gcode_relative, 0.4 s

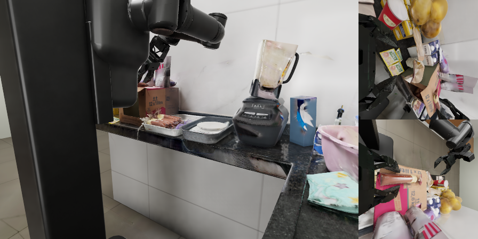R 326 224 244, -2 62 -79, 100 3 0, 48. L 264 545 161, 72 -41 -57, -48 -88 3, 95. Camera -508 -643 299, 79 57 -21, 58 -81 0

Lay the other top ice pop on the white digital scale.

T1 G91 G1 X0.0 Y-4.3 Z9.9 A-0.2 B0.1 C0.2 S49.9
